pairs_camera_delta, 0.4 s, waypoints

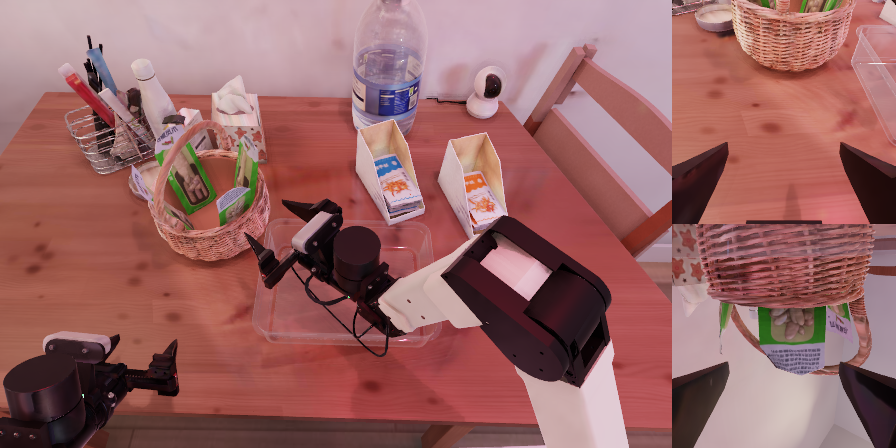R -107 -4 689, -78 -49 39, -63 62 -47, 84. L -278 175 622, 12 -32 94, 99 5 -11, 88. Camera 696, 0 -59 -80

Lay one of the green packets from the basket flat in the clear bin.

R: position x=-51 y=-33 z=+21 rotation rx=+0.4 ry=+0.0 rz=+0.5 grip=+1 | L: position x=+0 y=+0 z=+0
